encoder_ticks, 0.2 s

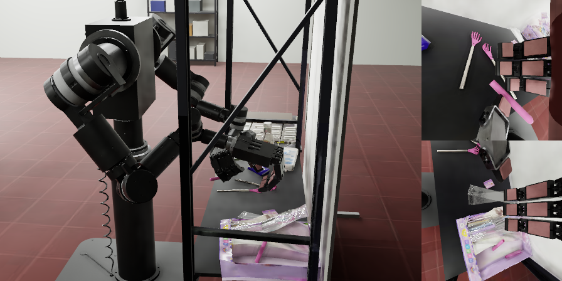R joints 127 -86 -127 -97 -29 68 52, 548 -199 219, 59 70 -40, 49 -70 -52, 32, tips -22 93 158, -36 125 154, -39 144 129, -36 164 104. L joints 44 72 141 51 45 75 128, 385 139 46, -59 -39 -71, -58 82 3, 10, tips -20 -100 153, -24 -120 139, -40 -123 103, -39 -142 78. Camera 518 -1775 925, -10 93 -34, 99 10 0
3499,1075,606,947,1723,2824,2640,32,-22,93,158,-36,125,154,-39,144,129,-36,164,104,2544,2873,3657,2623,2559,2905,3507,10,-20,-100,153,-24,-120,139,-40,-123,103,-39,-142,78

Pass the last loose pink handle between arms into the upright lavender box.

3498,1071,610,950,1720,2823,2655,32,-22,93,158,-36,124,153,-39,144,128,-36,164,103,2551,2870,3649,2633,2557,2884,3493,8,-20,-100,154,-24,-121,139,-40,-123,103,-39,-141,78
